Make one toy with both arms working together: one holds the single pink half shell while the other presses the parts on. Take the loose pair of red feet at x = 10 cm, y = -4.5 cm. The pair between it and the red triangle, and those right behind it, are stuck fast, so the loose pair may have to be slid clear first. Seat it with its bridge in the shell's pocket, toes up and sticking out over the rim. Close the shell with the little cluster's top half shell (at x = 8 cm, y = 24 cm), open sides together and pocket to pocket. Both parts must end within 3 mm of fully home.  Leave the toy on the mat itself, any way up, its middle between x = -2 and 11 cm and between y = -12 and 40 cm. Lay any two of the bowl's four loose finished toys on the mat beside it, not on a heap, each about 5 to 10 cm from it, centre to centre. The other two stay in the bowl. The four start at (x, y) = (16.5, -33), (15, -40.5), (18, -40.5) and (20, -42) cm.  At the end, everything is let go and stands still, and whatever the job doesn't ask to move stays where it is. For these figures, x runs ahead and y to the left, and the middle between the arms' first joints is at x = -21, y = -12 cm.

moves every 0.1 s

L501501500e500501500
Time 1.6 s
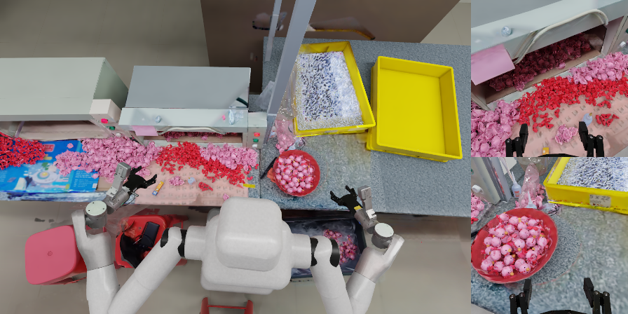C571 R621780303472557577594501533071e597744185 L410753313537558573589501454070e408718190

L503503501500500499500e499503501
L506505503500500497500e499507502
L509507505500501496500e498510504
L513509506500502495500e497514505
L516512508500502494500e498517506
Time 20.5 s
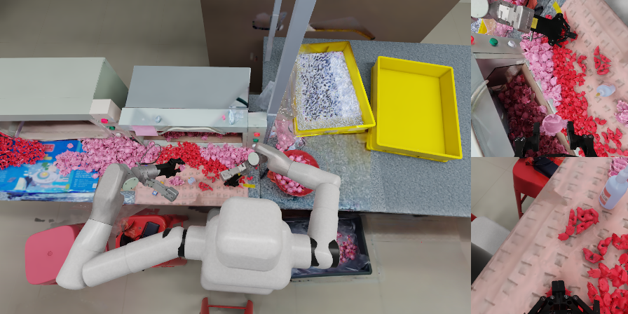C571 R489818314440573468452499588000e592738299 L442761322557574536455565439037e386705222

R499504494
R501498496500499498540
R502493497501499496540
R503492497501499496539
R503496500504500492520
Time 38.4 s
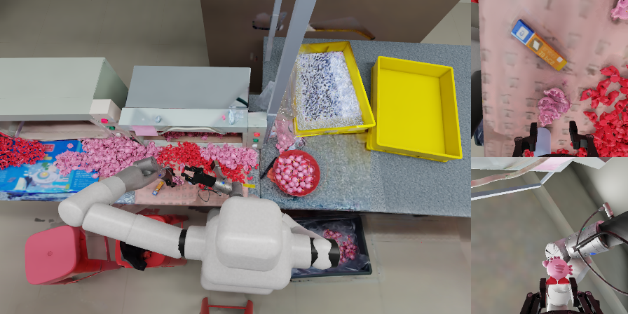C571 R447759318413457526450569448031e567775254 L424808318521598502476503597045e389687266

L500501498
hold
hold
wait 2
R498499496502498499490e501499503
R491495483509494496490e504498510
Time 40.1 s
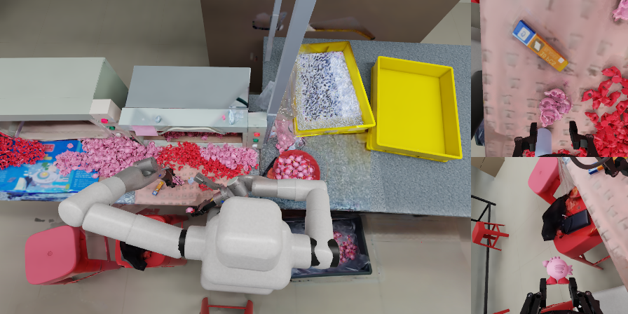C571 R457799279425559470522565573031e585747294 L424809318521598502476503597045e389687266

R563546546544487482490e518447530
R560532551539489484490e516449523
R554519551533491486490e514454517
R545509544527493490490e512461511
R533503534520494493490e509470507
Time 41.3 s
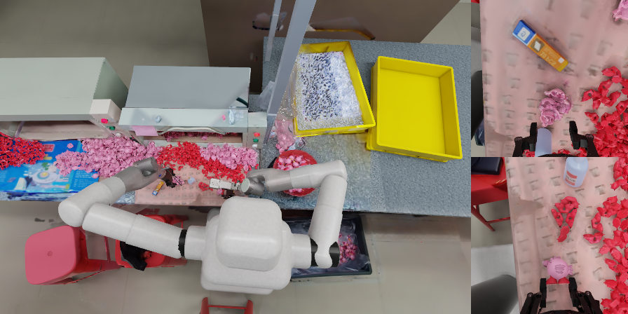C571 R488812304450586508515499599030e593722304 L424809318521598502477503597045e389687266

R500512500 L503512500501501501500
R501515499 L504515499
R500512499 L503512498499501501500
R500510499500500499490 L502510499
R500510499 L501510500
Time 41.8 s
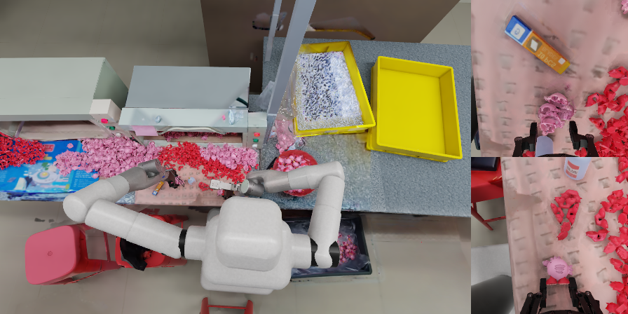C571 R488818304450586509515499599030e592724304 L426814318520598502478502598045e389690269

R500507499 L500507499
R500503500 L500506499
L500506501
L500504500
hold
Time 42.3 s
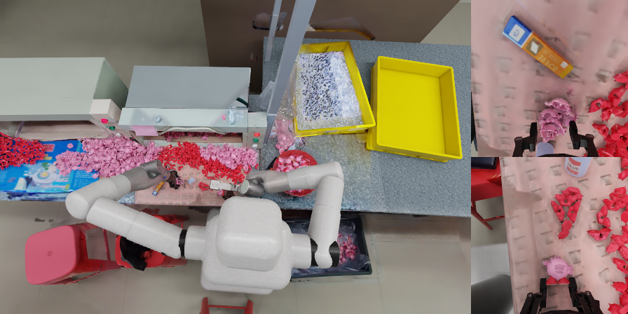C571 R488819304451587509515499599030e591725304 L426817318520598502478503598045e390692271

hold
hold
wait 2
R500500500500499500518 L500500500501500500473
R500500500500499500518 L500500500501500500473
R500500501501500500513 L500500500500500500483
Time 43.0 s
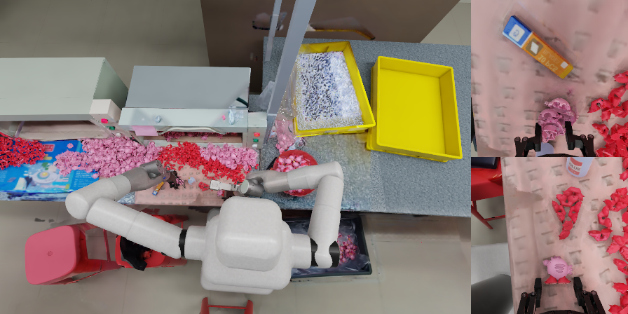C571 R488819304451586508515499599045e591725304 L426817318519598502478502598032e390692271

L500500501500500500486
L500500500500500500486
L500500499500500500486
hold
R501494499 L500495500
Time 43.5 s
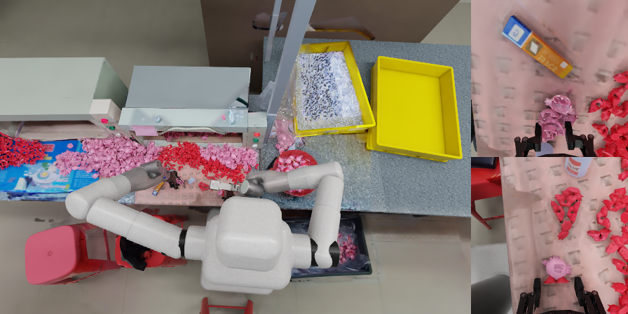C571 R488819303450586509514498599046e592724304 L426817318519598502478502598032e390691271

R503489499 L500490500
R505485502 L500487501
R505485503 L500487502
R504485502 L500487502
R503488502 L499490501
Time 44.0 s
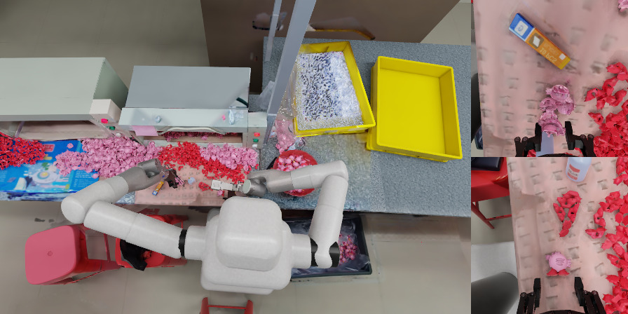C571 R490813303450586508514499599046e594721304 L426811318520598502478502598032e389689268

R502493502 L499495501
R501497503 L500498500
R501499502
R501499502
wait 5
R496499499499501502500e501502499
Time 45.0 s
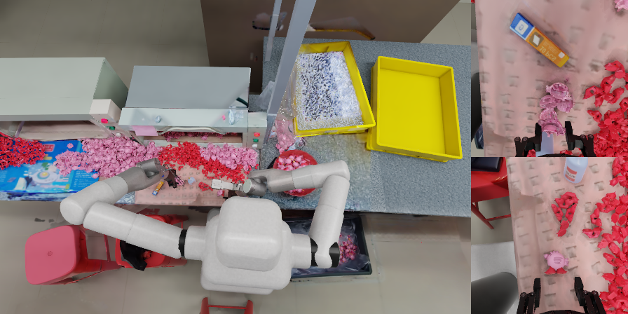C571 R490811303450586509515498599046e595721304 L426810318519598502478502598032e389688267

R486497497497501507500e501508498
R473493493494502513500e501515495
R463488492492503518500e502523492
R455481491490503523500e502529489
R453475492489503526500e502533486
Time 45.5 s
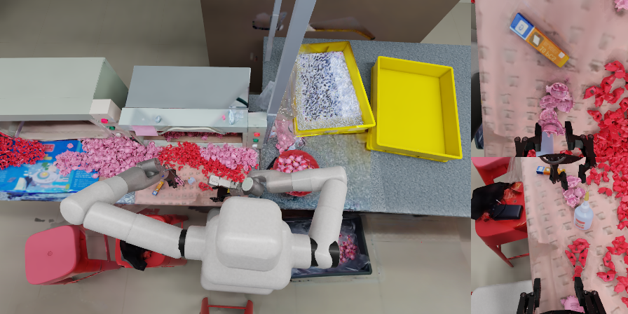C571 R472803301425566502516515598046e596730300 L426810318519598502478502598032e389688267

R456469495490503529500e503536482
R463465499491503531500e504537478
R473464502492503531500e504538475
R483465504495504530500e503537472
R494468505497504529500e503535470
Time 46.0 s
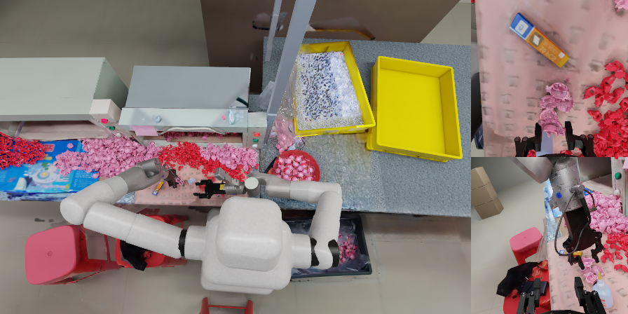C571 R457781302401514501506529595046e597748289 L426810318519598502478502598032e389688267

R504474503499503527500e503532468
R512481502501503523500e503528468
R516488499503503520500e503524470
R518493497504503516500e502519472
R517498494503503512500e502515476
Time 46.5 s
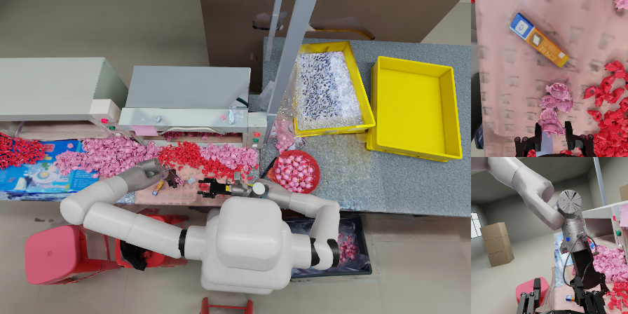C571 R463770302403476505499523597046e598759275 L426810318519598502478502598032e389688267

R514500494502502509500e502511482
R508502495501501505500e501506489
R503502499e500503495
hold
hold
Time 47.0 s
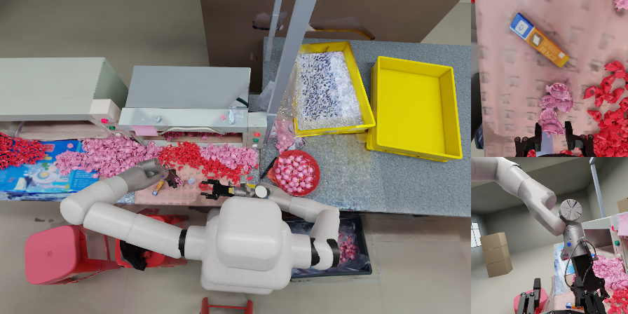C571 R466770301405470506500521598046e598762271 L426810318519598502478502598032e389688267

R500501498
R500501498
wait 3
L499500498499499500490e500499500
L499499494497495499490e500499498
L499497488494489497490e499498494
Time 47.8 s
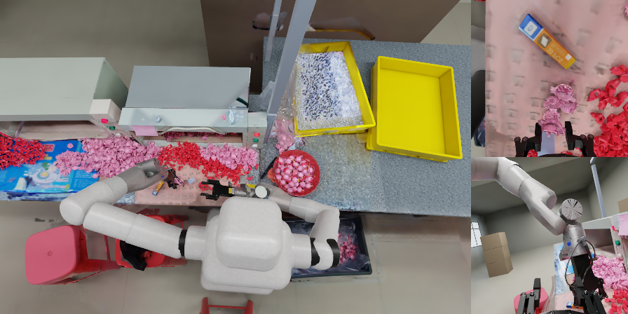C571 R466770300405470506499521598046e598762271 L426810316521598500473506596032e389688266

L499496482491485495490e498498491
L502494477489481494490e497498488
L506491475487477492490e497498486
L513487475485475488490e497499484
L519483476484474486490e496501484
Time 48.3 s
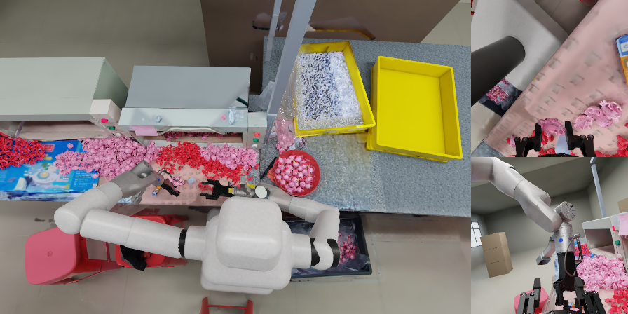C571 R466770300405470506499521598046e598762271 L430805302539591486441536573032e387687260

L524479480483473484490e496502483
L530475485483474482490e496503483
L532471492484474480490e497504484
L533466498485475478490e497504484
L530463504486477478490e497506485
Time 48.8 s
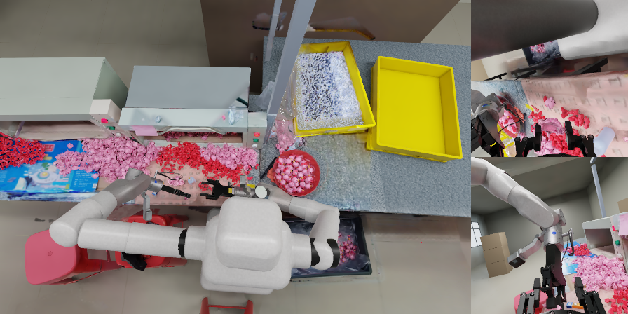C571 R466770300405470506499521598046e598762271 L447789295575565487439576523032e386689252

L527462509487479478490e497507487
L522463512489482479490e498507489
L517467513491485482490e498506492
L512472513493488485490e499505494
L508478511495491488490e499505496
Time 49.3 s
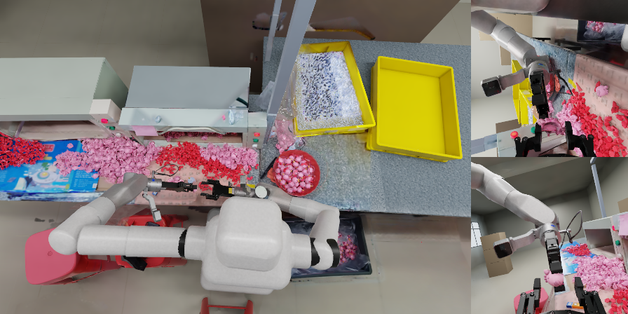C571 R466770300405470506499521598046e598762271 L457772300594535502465593492032e384691247

L504488507497495493490e499503497
L501496503499498498490e500502499
hold
hold
hold
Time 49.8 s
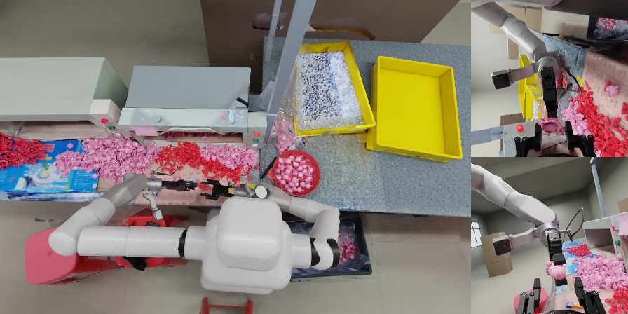C571 R466770300405470506499521598046e597762271 L458769302595531504469595489032e384692247

hold
R492497501499499499500e495500504
R476492502498498498500e485501510
R472489503497498498500e482501511
R485492501e490501506
R496497502
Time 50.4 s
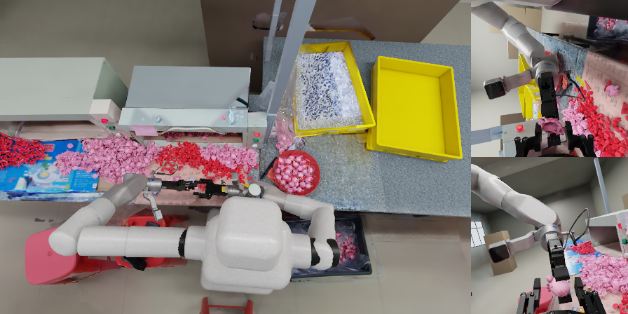C571 R458767301404472504497524597046e593763274 L458769302595531504469595489032e384692247

R500500502
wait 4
R500500503501500500500 L500500500500500500504
R500500504
R500499502
hold
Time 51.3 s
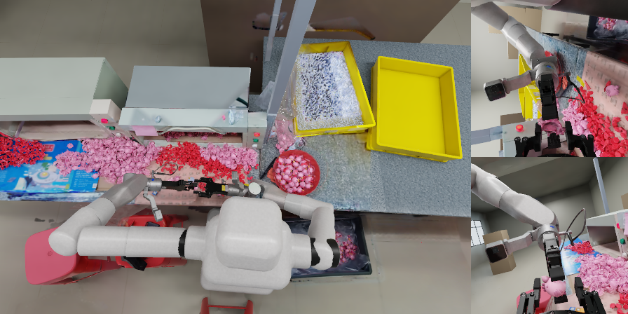C571 R458768302404472504497524597046e593762274 L458769302595531504469594489032e384692247

R499499499501500500494
R499499499501500500494
R500498499500500500488
R500499499500500500488
R500500500500500500488
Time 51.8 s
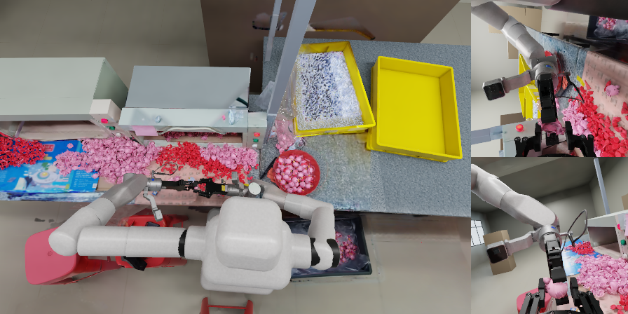C571 R458767302404472504497523597032e593762274 L458769302595531504469595489032e384692247

R500501500500500499488
R500501501500500499488
R500501502500500500488
R500501502500500500494
R501501501500500500494
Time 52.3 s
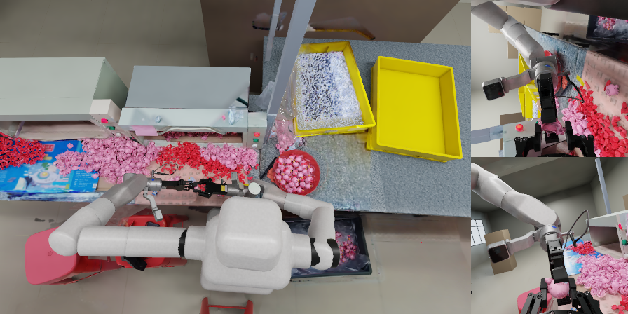C571 R458767302404472503497523597029e593762274 L458770302595531504469594489032e384692247

R501501501500500500494 L500500499500500499514
R501501501500500500504 L500500499500500499514
L500500501500500500510
R499497498
R499497498
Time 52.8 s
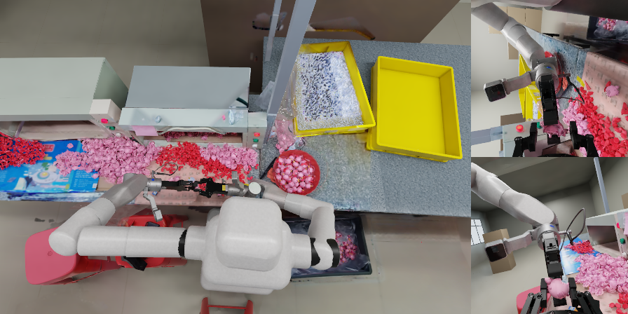C571 R458768302404473504497523597029e593762274 L458769302595531504469595489045e384692247

R499498498
R499499498
L496499500
L492497499
L490498499
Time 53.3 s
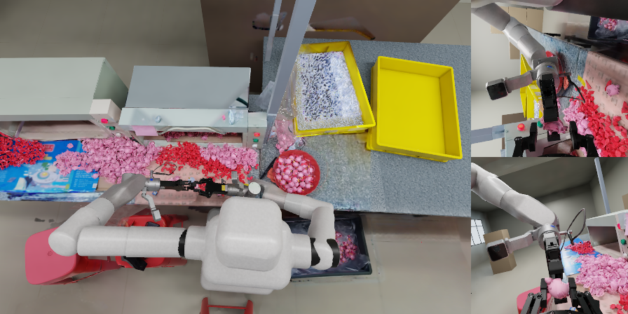C571 R458767302404472504497523597029e593762275 L456769302595530504470595489045e384691246

L491499499
L493499499
L494497499
L495496500
L495496500
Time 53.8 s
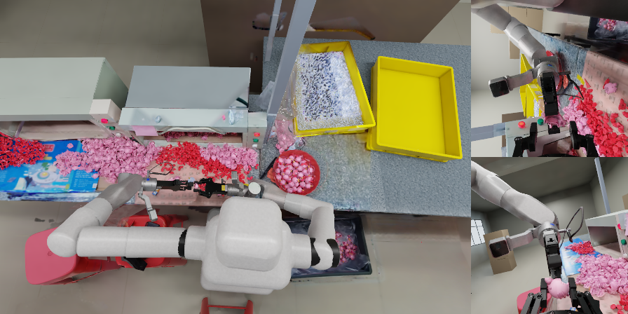C571 R458767302404472504497523597029e592762275 L454767301595530504470595489045e385690246

L495497500
L496497500
L497497500
L497497499
L497497499
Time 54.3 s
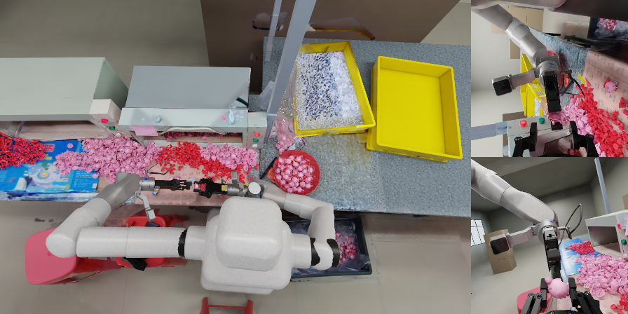C571 R458767302404472504497523597029e592762275 L452765302595531504470595489045e385688246

L497498500
L497498500
L496497500
L496497499
L497498499
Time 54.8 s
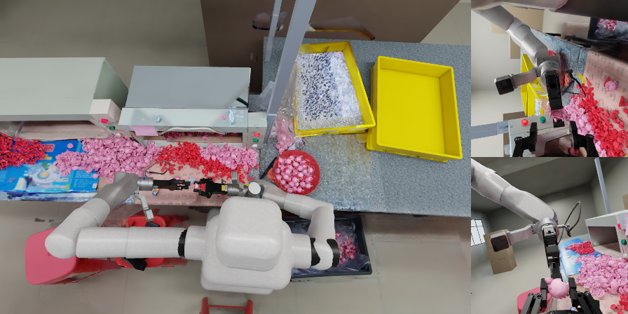C571 R458767302404472503497523597029e592762275 L451764301595531504470595489045e385687245

L497498500
L497497500
L497498500
hold
Le499503496
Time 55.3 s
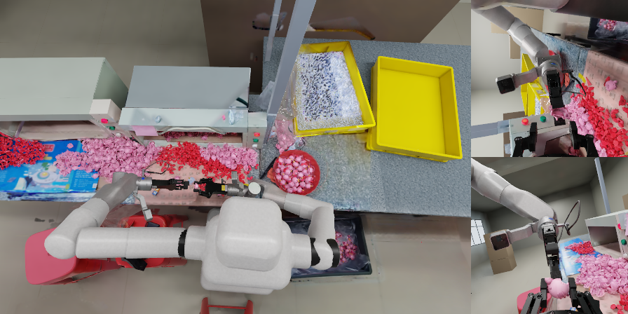C571 R458767302404472503497523597029e593762275 L450763301595531504470595489045e386687245

Le499503496
hold
hold
hold
R502503497504498496500e505495505
R509514489515492487500e515482516
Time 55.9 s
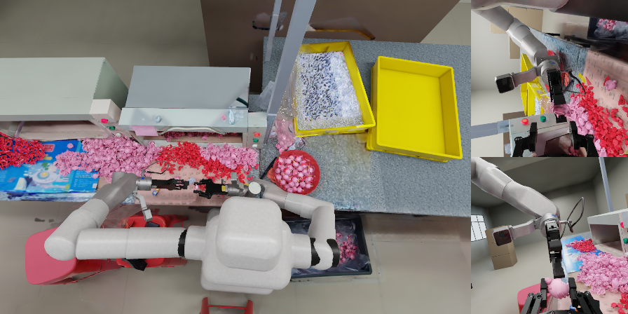C571 R458769300403477499494518598029e594760276 L450763301595531504470595489045e385687244

R522530488527487477500e526466528
R538542499535486470500e532452532
R549544515536489468500e533446529
R550535526531493473500e529451520
R536519524520496483500e519466511
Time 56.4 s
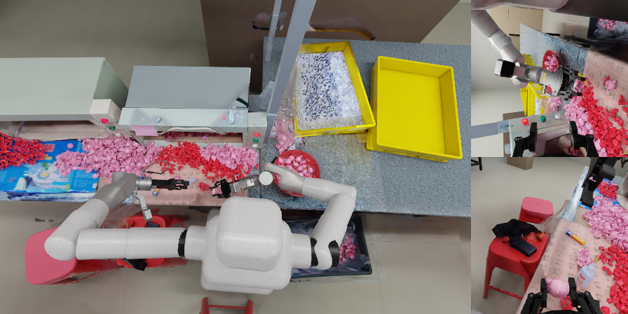C571 R477789301407533482472474593029e608740287 L450763301595531504470595489045e385687244

R516506513508499493500e508484504
R504500504
hold
hold
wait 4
R499503494502497498500e497498503
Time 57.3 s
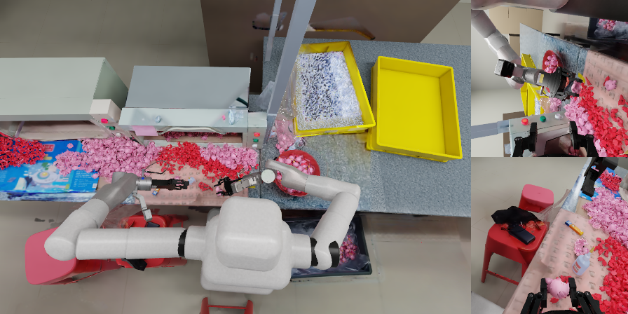C571 R480790302409538482470471591029e608736290 L450763301595531504470595489045e385687244

R499510479507487491500e489492513
R502519463514475481500e476484525
R511526463522467474500e465474533
R525529476527465469500e458465536
R538527499531468465500e454457533
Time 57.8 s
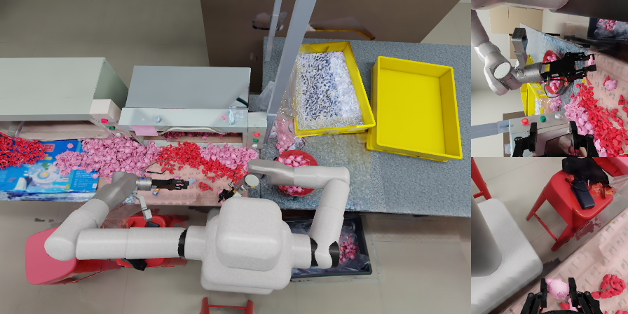C571 R490806289452581467420474554029e596726302 L450763301595531504470595489045e385687244

R545517520533473465500e453454527
R543505533532479470500e458455519
R533496534526486477500e466462512
R520494524516492486500e478476506
R507496510507496494500e490490502
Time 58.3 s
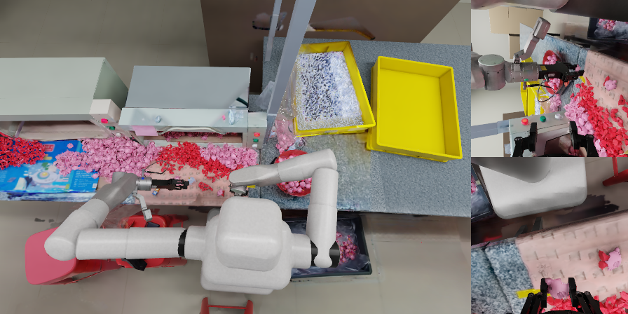C571 R508808301498600499403499523029e580709310 L450763301595531504470595489045e385687244

R501498502
R500499499
hold
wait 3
R500506500
R499511500
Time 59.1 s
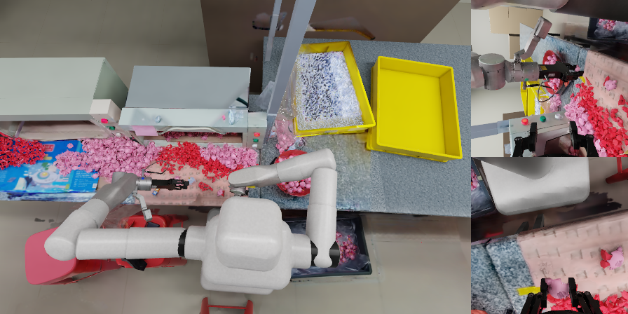C571 R508809301500600500403500522029e579709310 L450763301595531504470595489045e385687244

R500514499
R500513499
R500510499
R499509499e496500500
R499509500e497500500
